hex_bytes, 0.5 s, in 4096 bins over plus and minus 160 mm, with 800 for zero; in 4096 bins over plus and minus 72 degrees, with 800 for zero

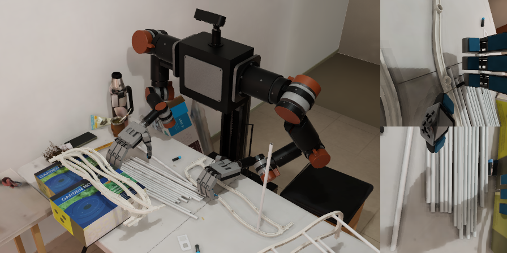R -264 1302 1618, 13 98 17, 95 -17 24, 140, tips -101 -34 149, -163 -199 128, -134 -218 126, -104 -235 124. L 87 1339 1433, -15 97 -21, -41 -25 -88, 32, tips -100 66 135, -98 114 135, -68 123 129, -39 134 122. Camera 1380, 0 56 83, 100 0 0

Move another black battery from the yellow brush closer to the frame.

8008008008008008000058008008008008008008008008008008008008087F97FE802803801C7F800800800800800800800800800800800800
